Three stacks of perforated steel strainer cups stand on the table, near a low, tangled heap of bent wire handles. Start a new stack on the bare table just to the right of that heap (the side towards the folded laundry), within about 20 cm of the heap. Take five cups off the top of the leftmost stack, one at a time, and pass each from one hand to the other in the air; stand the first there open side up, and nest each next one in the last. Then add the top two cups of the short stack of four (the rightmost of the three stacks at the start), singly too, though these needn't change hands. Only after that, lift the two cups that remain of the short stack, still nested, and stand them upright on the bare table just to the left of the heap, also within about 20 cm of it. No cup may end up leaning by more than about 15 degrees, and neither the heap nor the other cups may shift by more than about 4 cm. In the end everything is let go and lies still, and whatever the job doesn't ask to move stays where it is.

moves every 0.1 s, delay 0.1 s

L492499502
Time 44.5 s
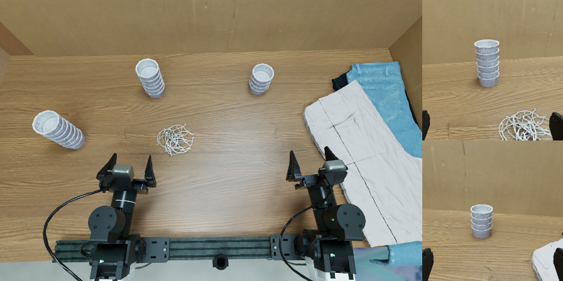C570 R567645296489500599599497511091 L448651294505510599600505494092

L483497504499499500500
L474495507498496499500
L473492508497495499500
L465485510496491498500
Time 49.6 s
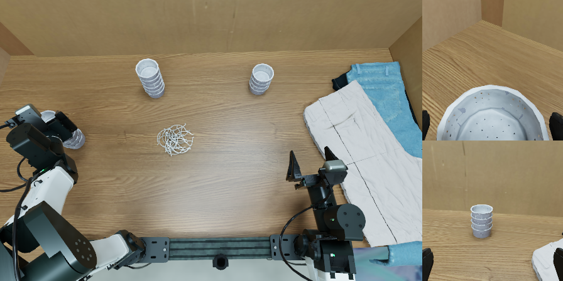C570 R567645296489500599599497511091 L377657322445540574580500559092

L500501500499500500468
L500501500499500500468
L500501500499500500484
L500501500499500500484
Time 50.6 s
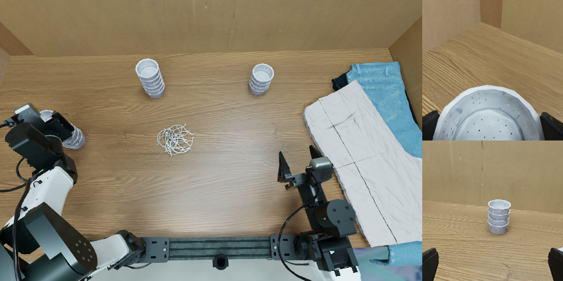C570 R555650298478512597597496522081 L377653322445536575581500559076

R461485514480494495494 L534459491506501505490
R456485515478492496492 L551481489503509502490
R452487515477490497494 L562500487500516500490
R449487516476488498492 L564517485497523499490
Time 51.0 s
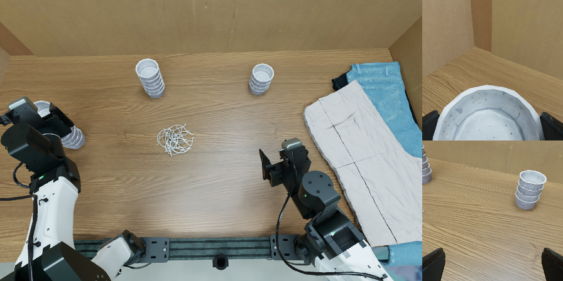C570 R540650301470542585593495536071 L389641319448528581584501554076

R445486516476487499494 L566520488496530499490
R440485514476485500492 L567521490497535500490
R437487513475483501494 L571521491497538500490
R435486512475483502492 L572522491497539500490
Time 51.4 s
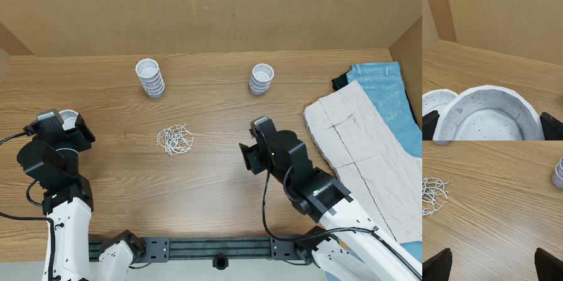C570 R524651305465570562587501549061 L407645316474532591596502527076

R434488512474483502495 L573522489497539500490
R433491510475483502492 L573522488498540500490
R434493510476483502494 L574522487498540500490
R441500507483487503492 L574522485498540500490
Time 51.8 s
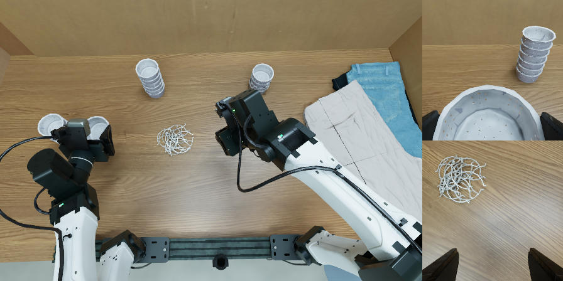C570 R506651309461587530579515559050 L425651314508535593600501491076

R448506506490490504494 L574522484498540500490
R464512500495494504492 L573521482499540500490
R475516498497497503494 L571523481498539499490
R484514499498499503492 L570524480497539499490
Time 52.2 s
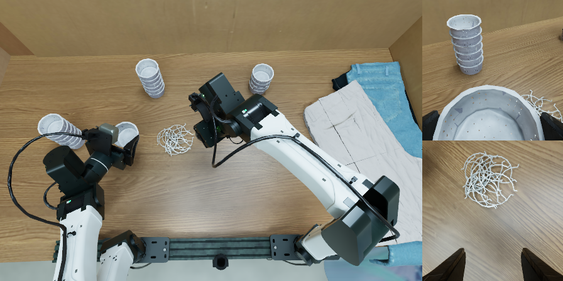C570 R494654311457588521573521564040 L446656311543538582589501454076

R489516496497500501494 L568523480498538499490
R494517495496500500500 L564518481500533499490
R495515495496500499500 L559512483502527499490
R496512496496500499500 L552509485502518499490
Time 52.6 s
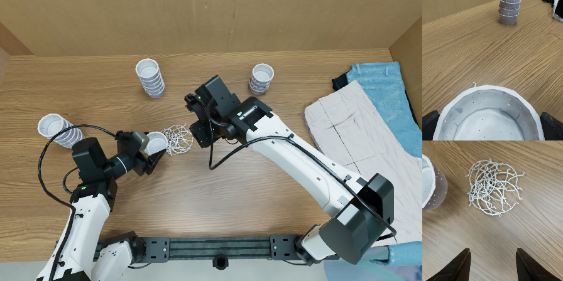C570 R492655311456587521573522565035 L467662307568540561567499426076

R496511496496500500500 L545512485500510499490
R496511496497500500500 L535518484496503498490
R496510496497500500500 L526521485492499498490
R497509496497500499500 L517519489492497498490
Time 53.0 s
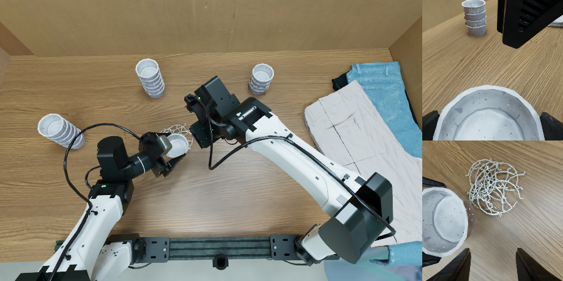C570 R492656310456587520573522565035 L480663305575536555558504419076

R498506498 L511516491493497499490
R499502499 L506515492493497499490
L503514491494498499490
L502512491494498499490
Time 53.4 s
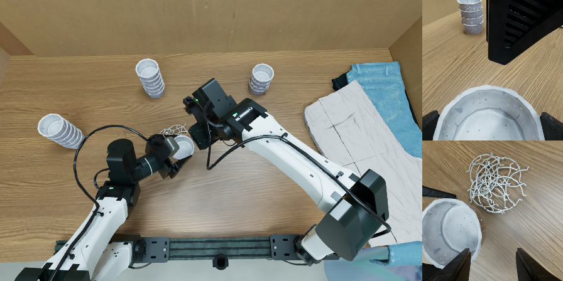C570 R491658310456588518573523564035 L482664305574537556560503420076

L502512491495499499490
L502511491495500499490
L503511490495500499490
L502508492496500499490
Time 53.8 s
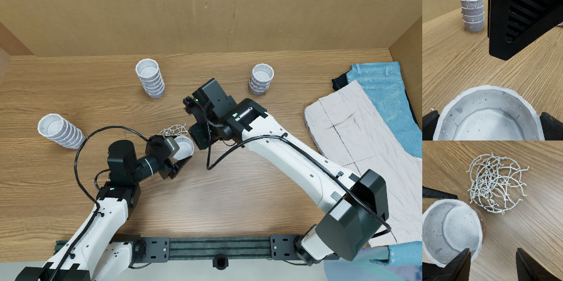C570 R491658310456588518573523564035 L482666304574538556560501420076

L501505495
L500501498
hold
hold
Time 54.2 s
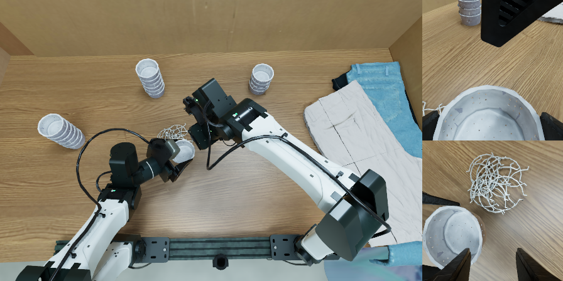C570 R491658310456588518573523564035 L482667302574540555561498420076

hold
hold
hold
hold
R496504499
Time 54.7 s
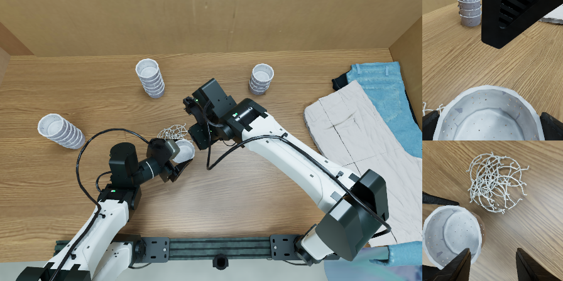C570 R491658309456588518573523564035 L482667302574539555561498420076

R492509497
R488515495
R489522494
R493526495498502498500
R496526497499502498500
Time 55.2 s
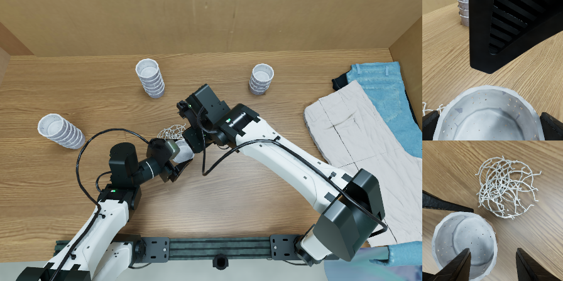C570 R486661307454587518571525566035 L482667302574539555561498420076

R499523499499502498500
R500521499499502498500
R501519500500502498500
R502518500500502498500
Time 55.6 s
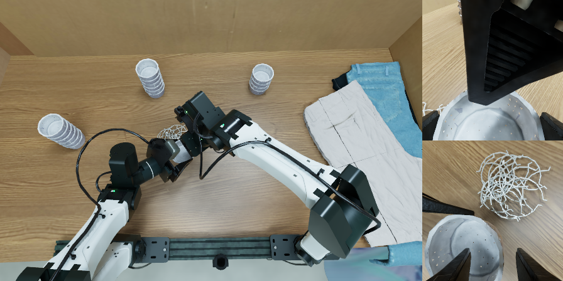C570 R484666307453587517571525565035 L482667302574539555561498420076

R503516500500502497500
R503515500500502497500
R503512501
R504510501
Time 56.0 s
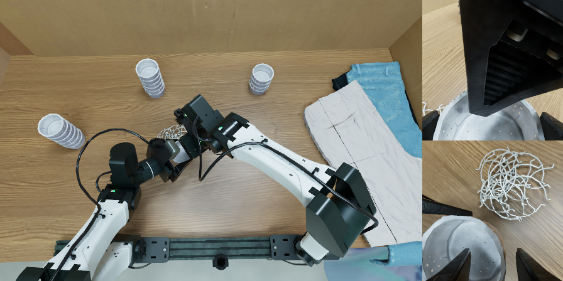C570 R484668306454587517572525565035 L482667302574539555561498420076

R504509502
R504508502
R504508502
R504508502
R504507501
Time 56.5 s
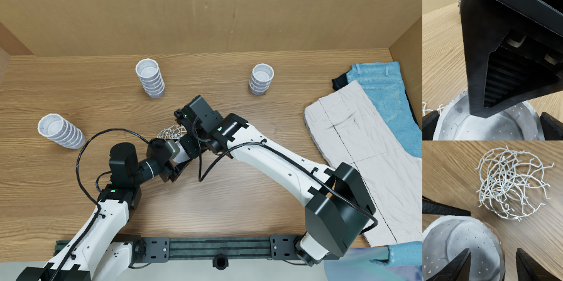C570 R484669306455587517572525565035 L482667302574539555561498420076

R503505501
R501502501
hold
hold
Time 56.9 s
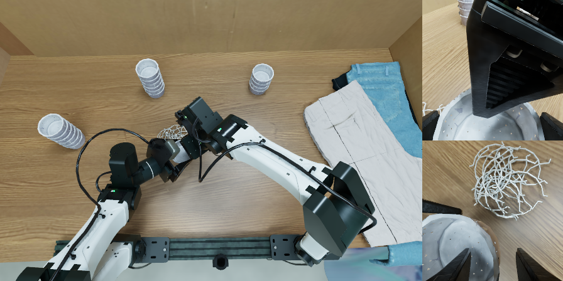C570 R485670307456588518573524564035 L482667302574539555561498420076

hold
R500500500500500500465
R500500500500500500465
R500500500500500500488
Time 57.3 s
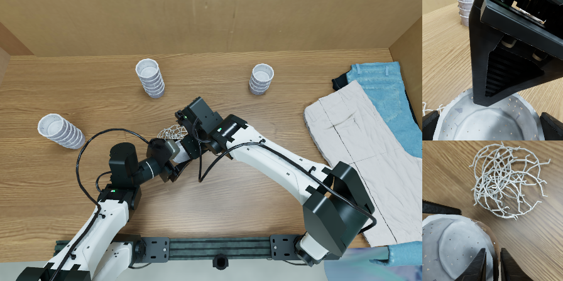C570 R485670307456588518574524563006 L482667302573539555561498421076

R500500500500499500495
R500500500500499500495
R500500500500499500495
L501499500501500500516
L500499500501500500516
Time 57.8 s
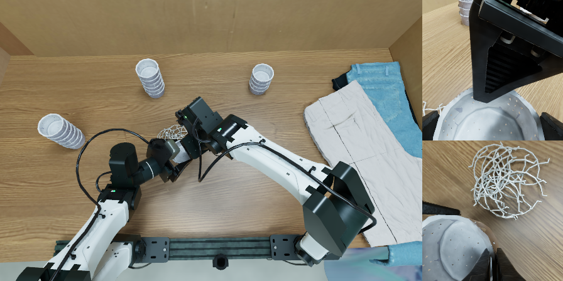C570 R485670307456588518574524563006 L482667302574539555561498420079

R507500505 L492499496500500500512
R514499511 L483499493
R523499518501499501495 L471496491501499500500
R531500524500498501495 L462493492503498500500
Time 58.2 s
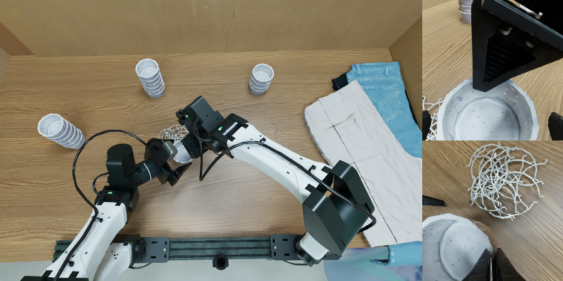C570 R488671309457588519573522564006 L478667300573541555562495422090

R536501529501495502495 L454489495505491501500
R537501532501492503495 L449483499507485501500
R536504532502490503495 L446480504507478502500
R532505532502489503495 L445484505504473502500
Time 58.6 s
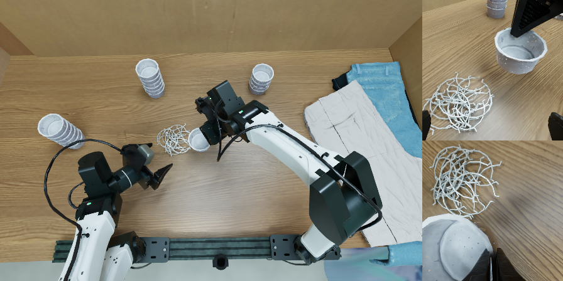C570 R502674320457589519573521565005 L461664299561540569575497434090

R524504529503488504495 L444488506501470501500
R518503529504489505495 L441493506498466499500
R508506521505491506495 L439496506496464498500
R501510515504493506495 L437495507496462497500
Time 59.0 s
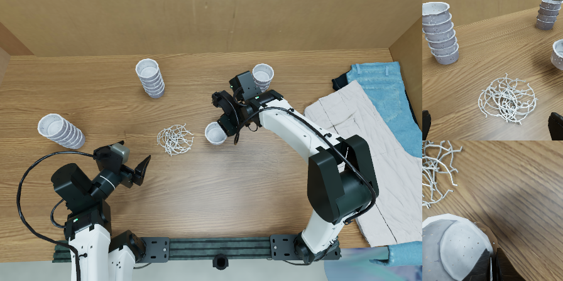C570 R512681328456589516568521571005 L444659301536537585592501460090

R496511508503495505495 L434493508497461498500
R497514501500497504495 L431492508498460498500
R500513498499499503495 L429489508498459498500
R500510498498499503495 L427488508498458498500
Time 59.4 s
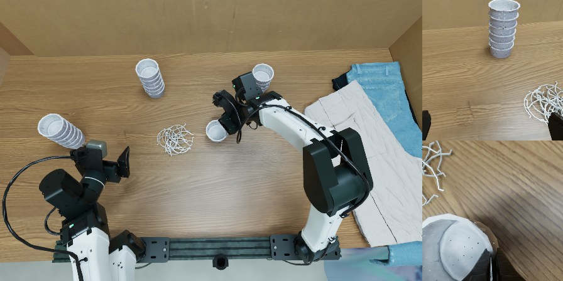C570 R511685330454587518564519574005 L427658303505539592600500495090

R500504499498500503495 L425484509500457499500
R500500500499500503495 L423481509501456501500
R500498500 L424483509501458501500
R500498500 L425484509500459501500
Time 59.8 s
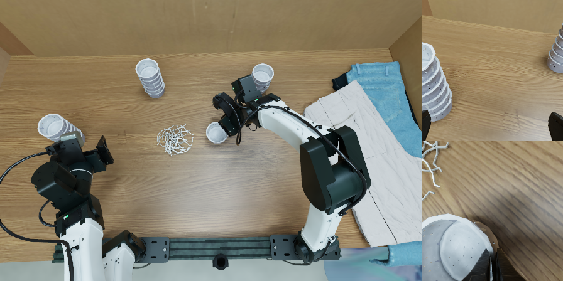C570 R511687330454587517564519575005 L407656307470541586595500532090

R500497500499500503495 L434487510501468501500
R500497500499500503495 L442488511502475501500
R500497500 L453491511502484501500
R499497500 L461493511501489501500
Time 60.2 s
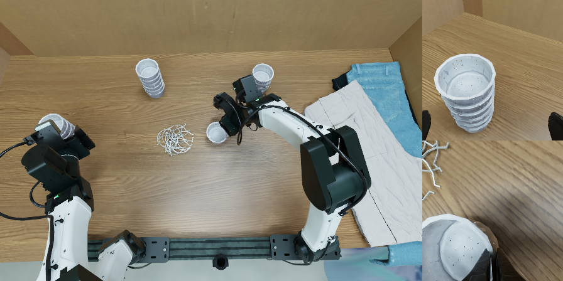C570 R511687330452586516564521574005 L392655311451542577585501553090

R499498499 L469493509502492501500
L476493508502494502500
L481492504502495502500
L483491502502495502500
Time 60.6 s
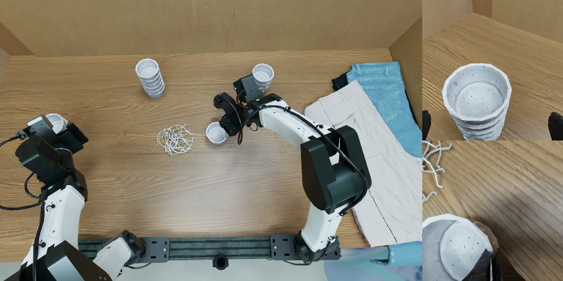C570 R511687330451586516563522574005 L388656314450542575583500555090

L484490501502495502500
L485490501502495502500
L485490501502495502500
L485490501502495502500
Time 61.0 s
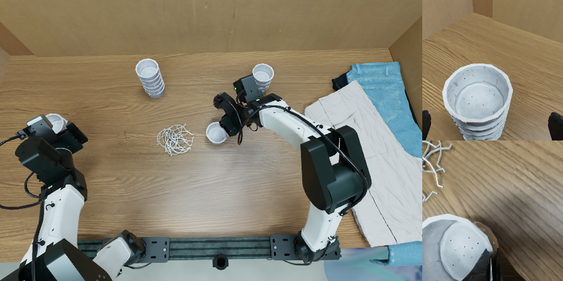C570 R511687330451586516563522574005 L387656314449542575583501556090

L488492500501496501500
L493496500
L496499500
L499502499
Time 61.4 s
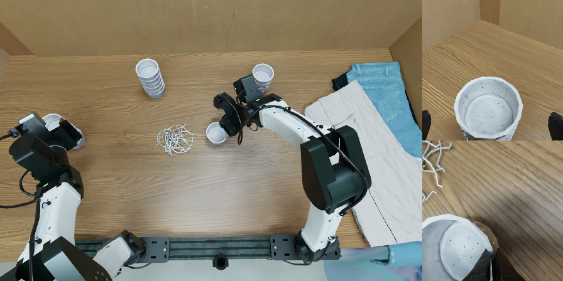C570 R511687330451586516563522574005 L384653314446540574581501559090

L500502499
hold
hold
hold
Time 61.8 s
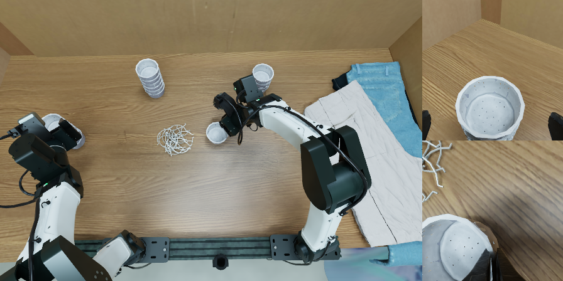C570 R511687330451586516563522574005 L384654314446540573581501559090

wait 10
R500503500499500499495 L497504504
R500506499 L494508508
R501510498497500499495 L492513511
R501514497496500498495 L492516512
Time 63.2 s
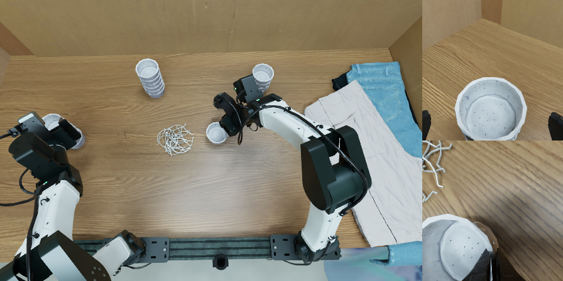C570 R511687330451586516563522574005 L382656316445541573580501559090

R502517497496500498495 L492515512
R502520496495500498495 L492513511
R502521496495500497495 L492511510
R502522495494500497495 L493510509
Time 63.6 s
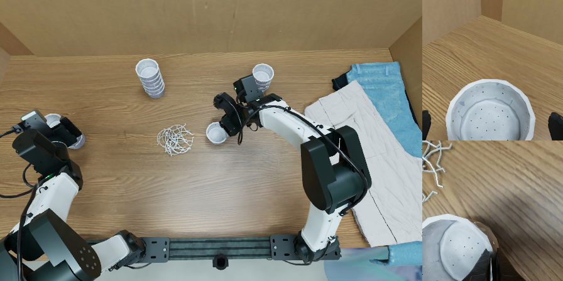C570 R511687330452586516563522574005 L379660320445541573580501560090

R502521496495500497495 L494509508
R502520496495500498495 L496508507
R502518496496500498495 L497507506
R502518496496500498495 L497505505
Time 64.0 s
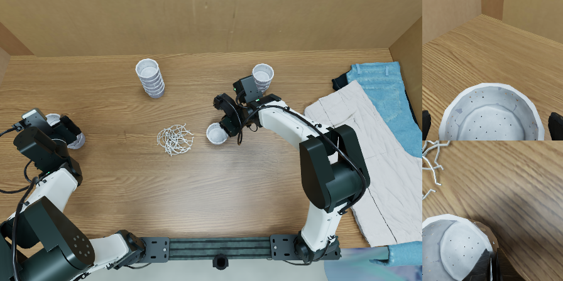C570 R511688330452586515563523574005 L378662322445541573580501560090

R502518496495500498495 L498504504
R502518496496500498495 L499503502
R501515497496500498495 L500502502
R501507499 L500502501
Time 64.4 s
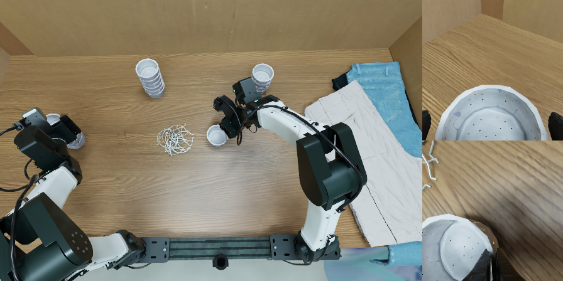C570 R512692328453587512564524573005 L377663322445541573580501560090

R500502501 L500502501
L500502501
R499498502 L500503501
R499498502 L501503500
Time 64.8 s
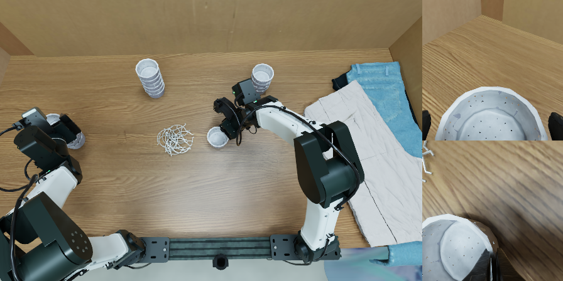C570 R512693328454588511564525573005 L377663322445541573580501560090

R499498502
R499498502
R499498503
R499498503
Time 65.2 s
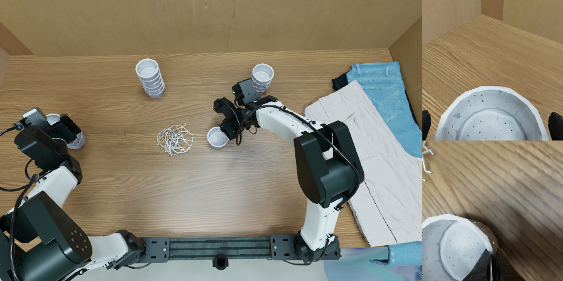C570 R512693328454588511564525573005 L377663322445541573580501560090

R499498502
hold
hold
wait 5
R500500500501500500527 L501501500500500500470
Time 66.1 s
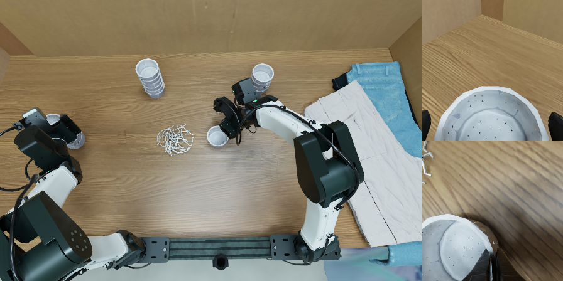C570 R512693329454588511564524573005 L377663322445540573580501560090

R500500500501500500527 L501501500500500500470
R500500500500500500518 L501502500500500500484
L501502500500500500485
L501503499500500500485
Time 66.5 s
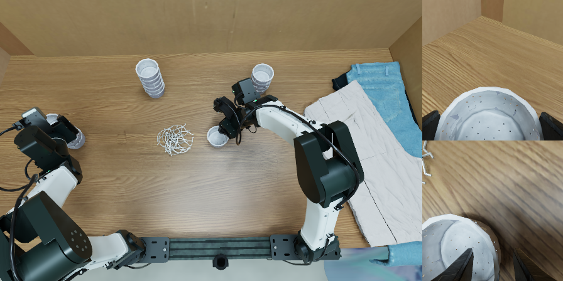C570 R512692329454588511564524573031 L377662323445540574580501560076

L501504499
R499493502502500501500 L501495499501500501490
R498486503504500502500 L500486499503500502490
R497472506507500503500 L501469498506500505490
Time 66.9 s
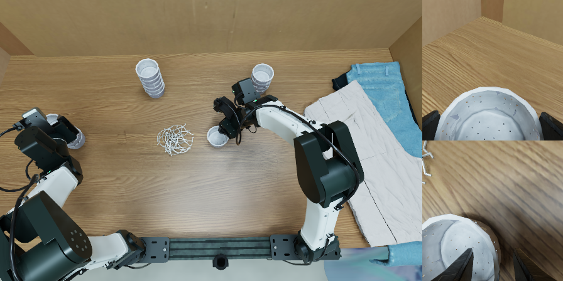C570 R512692329454588511564524573031 L377663322445540574580501560076

R496458508510500504500 L502452497510500507490
R493445502509501504500 L518448494509501507490
R490440495506501503500 L532456492506501505490
R483439483502504501500 L550476490502509502490
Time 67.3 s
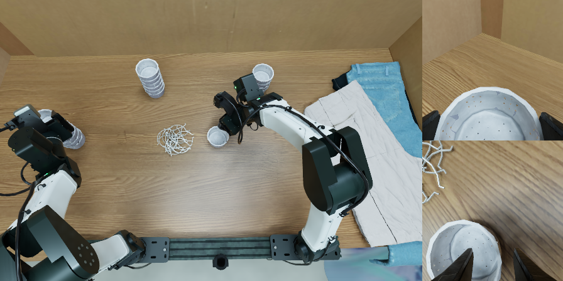C570 R511682329452586516564522574031 L381651321444532577581501559076

R474437476501506501500 L559489490501516501490
R468437469500507501500 L560498489500524501490
R468437468499509501500 L562501492500531501490
R472444470499510501500 L565502495499535502490
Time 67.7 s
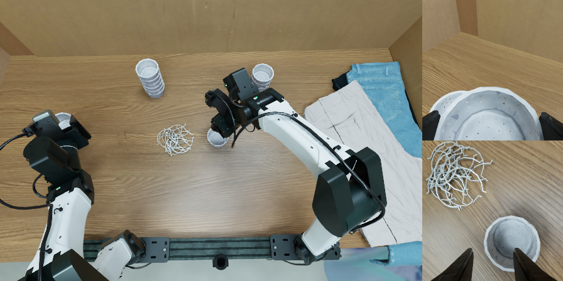C570 R502665319454588515566522572031 L398651316459533585590500543076

R474451472499511501500 L568503495499538503490
R477467477499510500500 L569503495500539503490
R479480480500509501500 L570504494500541503490
R485496487500507501500 L571506493500541503490
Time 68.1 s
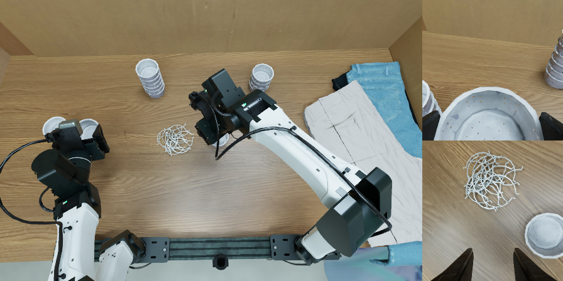C570 R493656311456588516570523567031 L416655314490536593599500510076

R491505492500505501500 L572505491501541503490
R497509494500504500500 L572504490502541503490
R500513492499503499500 L570504488502541502490
R501509491 L569504487502540502490
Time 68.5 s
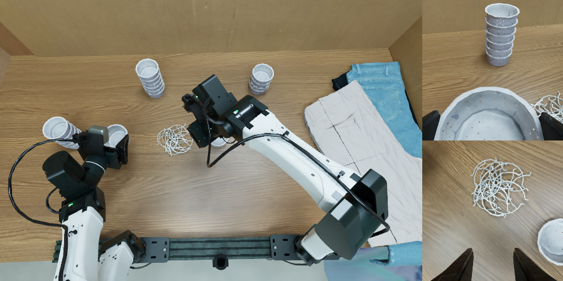C570 R490657311455587519572524565031 L437659312526539588596499472076

R502506492 L568505487502540502490
R502504492 L567505487503540502490
R501503493 L564503487504539501490
R502503493 L560498490506533501490
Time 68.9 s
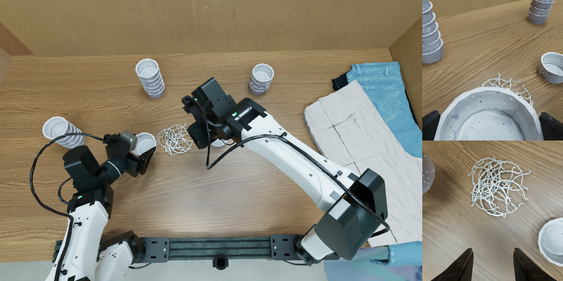C570 R490658310455587519573524565031 L458666306558543569578494438076

R502503493 L556494492507528501490
R502501494 L549492495507518501490
R501497496 L542494496506511500490
R500495499 L533499495502504500490
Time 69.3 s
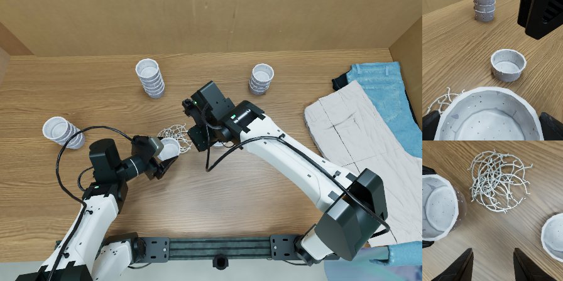C570 R490659308456588517573524564031 L475665305573538556560502420076

R500496500 L526507493497500499490
L516505496497498499490
L510502498498497499490
L505501499498498500490
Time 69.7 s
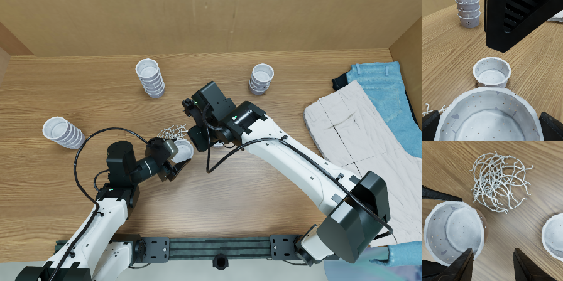C570 R490658308455588518573524564031 L482667302574539555559500419076

L503500500
L502498500
L503497499
L503497499
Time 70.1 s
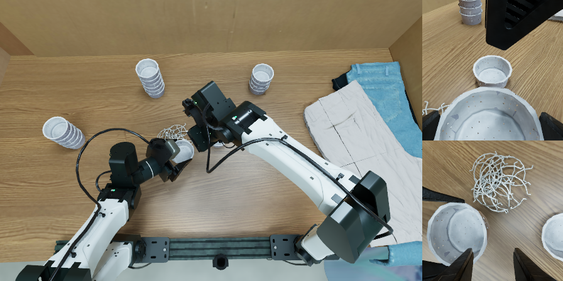C570 R490658308455588518573524564031 L482668303573540555560500420076

L503497499
L502497500
L501497500
L501497500
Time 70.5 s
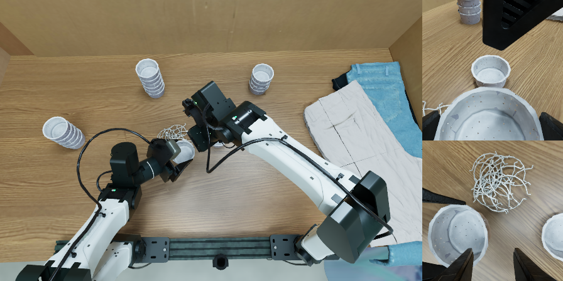C570 R490658308455588518573524564031 L483668302573540555560499420076

L501496501
L500497501
L500498501
L500498501
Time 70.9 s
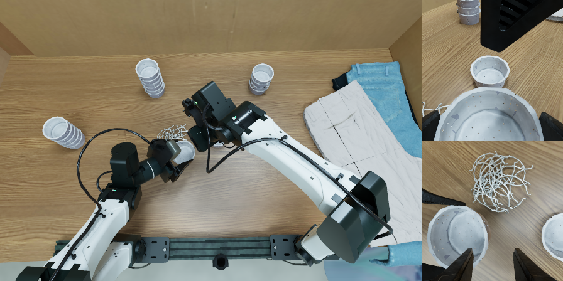C570 R490658308455588518573524564031 L483667302573540555560499420076

L500498501
L500498501
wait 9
R496505499
R493510498
R490516496
R489521494
R491524495497501498500
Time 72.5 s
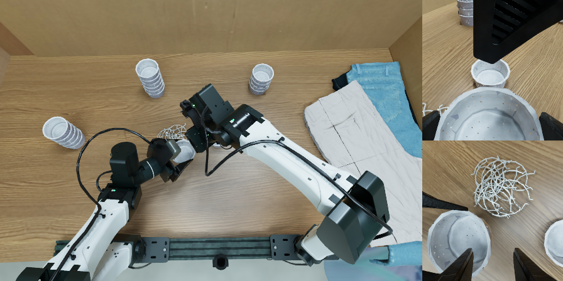C570 R487660308453586520572523566031 L483667302573540555560499420076

R494527495496501497500
R496529497496501497500
R497529497496501497500
R497526497496501497500
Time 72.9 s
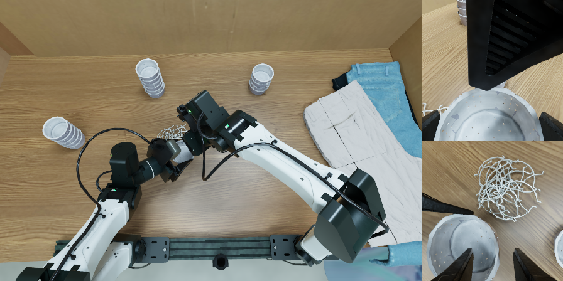C570 R486664307453586520572524566031 L483667302573540555560499420076

R498524497496501497500
R498522497497501497500
R499521497497501497500
R500518497497501497500
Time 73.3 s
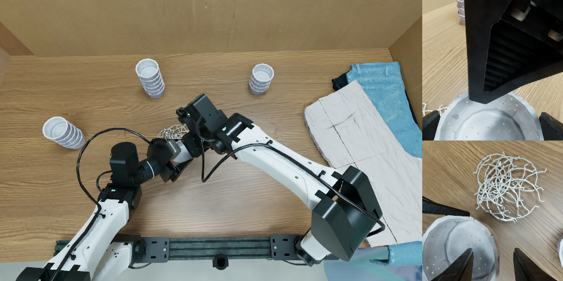C570 R485667307453586520572524566031 L483667302573540555560499420076

R500516498496501497500
R500515498496501497500
R499515498497501497500
R499514499497501498500
